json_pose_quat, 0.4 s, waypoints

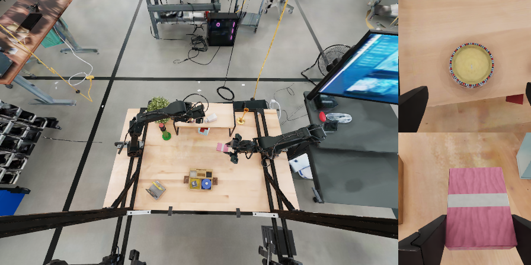R 4 -153 133, 19 74 -65, 97 -25 0, 50. L 161 79 249, 49 -7 -87, -13 -99 1, 79. Camera -302 11 1037, 42 1 -91, 1 -100 0
{"right": {"position": [0.004, -0.153, 0.133], "rotation": [0.257, -0.718, -0.555, -0.332], "gripper": 0.050}, "left": {"position": [0.161, 0.079, 0.249], "rotation": [0.021, 0.964, -0.063, 0.258], "gripper": 0.079}}

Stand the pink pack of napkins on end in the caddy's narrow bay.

{"right": {"position": [-0.001, -0.148, 0.139], "rotation": [0.261, -0.726, -0.551, -0.319], "gripper": 0.038}, "left": {"position": [0.162, 0.079, 0.249], "rotation": [0.022, 0.964, -0.063, 0.257], "gripper": 0.080}}
